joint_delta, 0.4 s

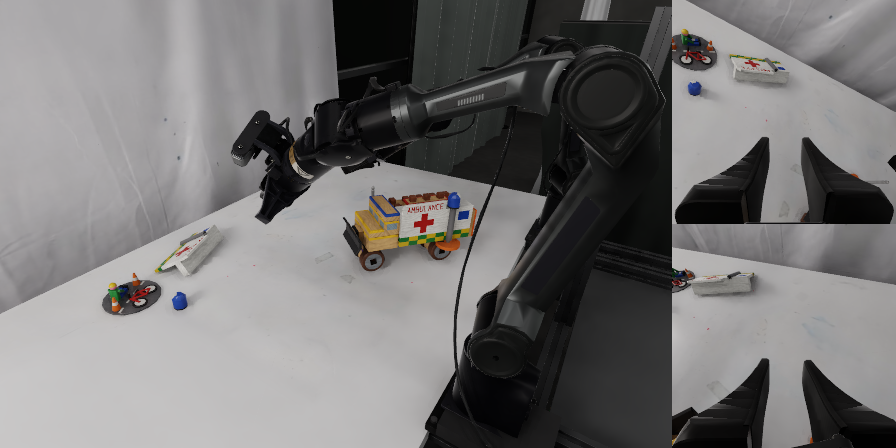R joints 31 104 -63 -8 0 19, 437 -50 171, 72 40 -56, 39 -91 -14, 26. L joints 11 78 -51 -54 31 29, 379 270 239, 76 -27 -59, 8 -86 50, 26. Camera -47 715 497, 50 -73 -47, -83 -56 0

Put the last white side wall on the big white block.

R520538532428240589501 L449609446429372357501
